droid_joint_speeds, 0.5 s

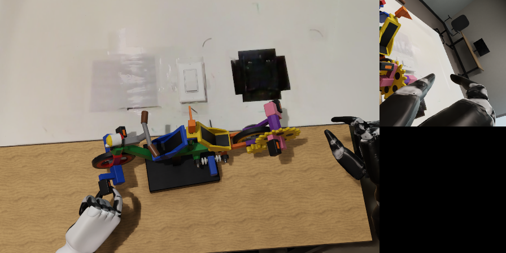R joints -11 -49 -2 -33 -13 14 -10, 408 -270 326, 72 68 -15, 49 -34 80, 20, tips 15 89 169, 14 128 188, 6 91 124, -8 97 116, -31 110 118. L joints -6 43 -27 -29 112 2 11, 383 163 138, 92 -12 -37, 12 -82 56, 21, tips -12 98 162, -12 144 169, -3 110 116, 11 112 111, 35 114 109. Camera 139 15 1118, 35 -4 -94, -12 -99 0

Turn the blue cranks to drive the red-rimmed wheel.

[0.00, 0.00, 0.00, 0.00, 0.00, 0.00, 0.00, 0.76, 0.000, 0.000, 0.000, 0.000, 0.000, 0.000, 0.000, 0.000, 0.000, 0.000, 0.000, 0.000, 0.000, 0.000, 0.000, 0.03, -0.05, -0.03, 0.14, 0.07, 0.06, 0.11, 1.00, 0.000, 0.000, 0.000, 0.000, 0.000, 0.000, 0.000, 0.000, 0.000, 0.000, 0.000, 0.000, 0.000, 0.000, 0.000]
